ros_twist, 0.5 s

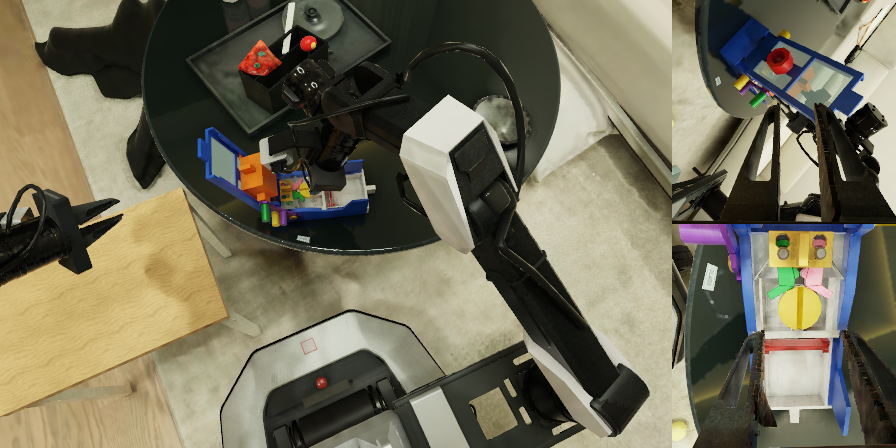R 465 -122 101, 11 31 -95, 96 -27 2, 43. L 475 171 207, 37 -74 -56, 60 -26 75, 21. Camera 157 -33 742, 31 -13 -94, -39 -92 0

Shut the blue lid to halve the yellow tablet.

right_twist: {linear: {x: 0.000, y: 0.030, z: 0.092}, angular: {x: -0.14, y: -0.24, z: -0.22}}
right_gripper: {position: 0.017}
left_twist: {linear: {x: 0.000, y: 0.000, z: 0.000}, angular: {x: 0.00, y: 0.00, z: 0.00}}
left_gripper: {position: 0.020}
